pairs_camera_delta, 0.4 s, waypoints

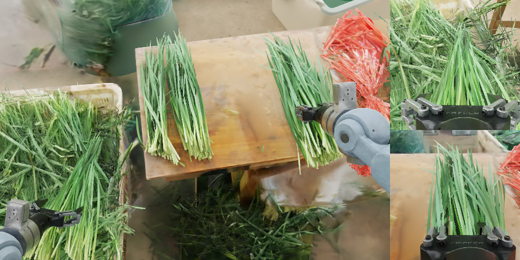R 299 -64 984, -8 -23 97, 99 -11 5, 47. L -358 202 1006, 13 -16 98, 98 17 -10, 103. Camera 913, 0 -47 -88

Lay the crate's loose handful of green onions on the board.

R: position x=-125 y=-30 z=+4 rotation rx=+0.3 ry=-1.1 rz=-0.6 grip=-44 | L: position x=-1 y=+14 z=+29 rotation rx=+0.0 ry=-0.4 rz=+0.2 grip=-40
